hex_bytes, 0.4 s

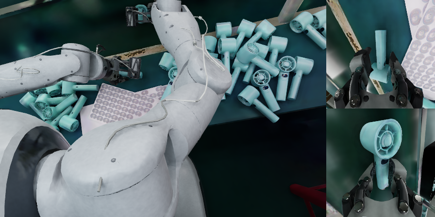R -178 760 574, -36 74 57, 10 -58 81, 30. L -282 744 316, 27 93 25, -17 30 -94, 37. Camera 800, -18 96 22, 98 18 0

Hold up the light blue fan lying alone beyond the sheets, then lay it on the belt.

7F77F0811800800800EA37D580A8707E87F080CB02
